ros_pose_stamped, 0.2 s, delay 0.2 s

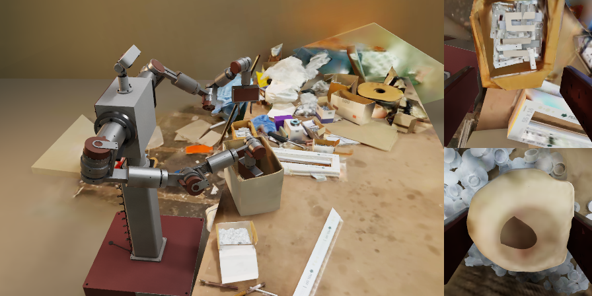R 569 -7 41, 4 5 -100, 62 -78 -1, 61. L 509 480 213, 0 0 -100, 97 25 0, 62. Camera 584 -1497 1311, -9 82 -56, 99 10 0
right_pose: {position: {x: 0.5695, y: -0.0073, z: 0.0406}, orientation: {x: -0.944, y: -0.328, z: -0.028, w: 0.016}}
right_gripper: {position: 0.0614}
left_pose: {position: {x: 0.5093, y: 0.4800, z: 0.2133}, orientation: {x: 0.610, y: 0.792, z: -0.001, w: 0.001}}
left_gripper: {position: 0.0624}

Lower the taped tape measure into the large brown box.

right_pose: {position: {x: 0.5695, y: -0.0075, z: 0.0359}, orientation: {x: -0.944, y: -0.329, z: -0.027, w: 0.015}}
right_gripper: {position: 0.0210}
left_pose: {position: {x: 0.5091, y: 0.4791, z: 0.2107}, orientation: {x: 0.609, y: 0.793, z: -0.002, w: 0.003}}
left_gripper: {position: 0.0617}
